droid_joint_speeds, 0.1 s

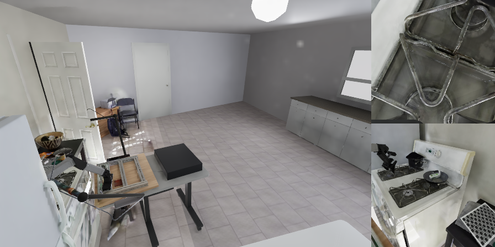R joints 45 133 123 -52 11 19, 387 360 32, 46 19 -87, 39 -92 0, 74. Camera -344 1457 1047, -23 -90 -38, -97 25 0

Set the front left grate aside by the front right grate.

[0.00, 0.04, 0.02, 0.00, 0.00, 0.01, 0.00]
